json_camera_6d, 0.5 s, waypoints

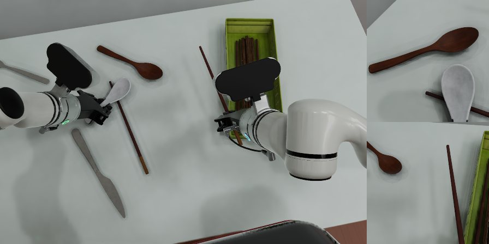R 93 -12 756, -17 -11 98, 95 -29 13, 6. L -179 -36 843, 28 -7 96, 73 66 -16, 17. Camera 781, 0 -38 -92
{"right": {"position": [0.093, -0.012, 0.756], "rotation": [-0.273, -0.950, -0.150, 0.947, -0.292, 0.131], "gripper": 0.006}, "left": {"position": [-0.179, -0.036, 0.843], "rotation": [0.626, -0.745, -0.231, 0.729, 0.664, -0.164], "gripper": 0.017}}

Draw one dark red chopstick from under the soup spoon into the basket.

{"right": {"position": [0.137, -0.047, 0.771], "rotation": [-0.092, -0.986, -0.137, 0.994, -0.099, 0.043], "gripper": 0.000}, "left": {"position": [-0.180, -0.036, 0.843], "rotation": [0.626, -0.745, -0.230, 0.730, 0.664, -0.163], "gripper": 0.014}}
